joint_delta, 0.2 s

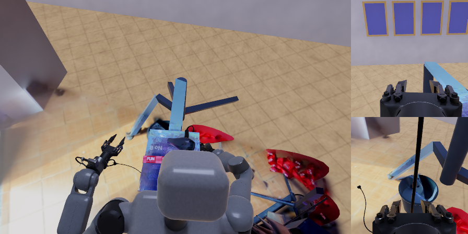R joints -9 70 -93 32 90 19 -19, 636 -92 -296, 54 57 -61, 74 -68 1, 45. L joints 108 -49 -74 -135 -52 27 12, 417 325 199, 93 -27 -24, -27 -96 1, 52. Camera -108 -5 1193, 56 3 -83, 5 -100 0

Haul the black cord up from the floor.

R492512505475507496483490 L519515495501481482485499
